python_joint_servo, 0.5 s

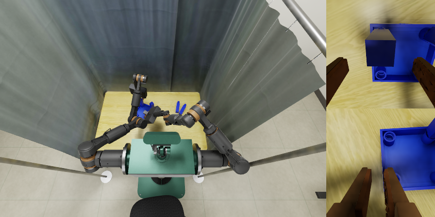R joints 34 130 107 85 111 21 -125, 378 139 150, 26 58 -77, 90 -43 -2, 10. L joints -146 -131 84 -66 33 122 9, 552 196 161, 1 1 -100, -37 -93 -1, 54. Camera -133 2 1233, 48 -1 -88, 0 -100 1
right.servo_j([0.601, 2.273, 1.871, 1.481, 1.933, 0.361, -2.174])
right.gripper.move(0.010)
left.servo_j([-2.542, -2.280, 1.459, -1.145, 0.581, 2.125, 0.150])
left.gripper.move(0.054)

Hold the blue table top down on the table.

right.servo_j([0.571, 2.281, 1.870, 1.465, 1.962, 0.385, -2.269])
